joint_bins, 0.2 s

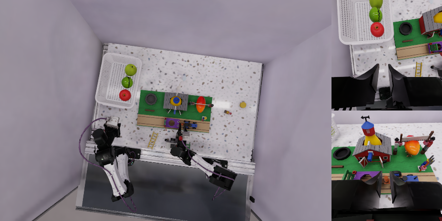R joints 72 86 30 28 68 28, 239 -53 108, 98 3 -18, 2 -100 -2, 18. L joints 26 47 61 -60 24 23, 205 338 238, 75 -9 -65, -12 -99 -1, 25. Camera 274 52 1429, 4 1 -100, 13 -99 -1

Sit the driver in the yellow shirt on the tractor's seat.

128 127 129 125 128 128 50 128 128 128 128 128 128 75
